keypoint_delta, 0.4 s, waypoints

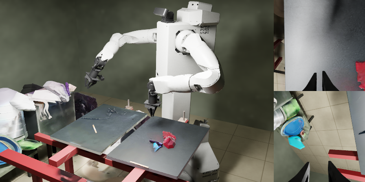R -366 668 1932, -48 87 3, 59 35 -73, 25. L 103 783 1678, 0 100 1, 94 0 -34, 8. Camera 875, 0 34 94, 100 0 0

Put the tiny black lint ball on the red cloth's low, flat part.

R500500500497498503503501496 L431501565508501497494501501
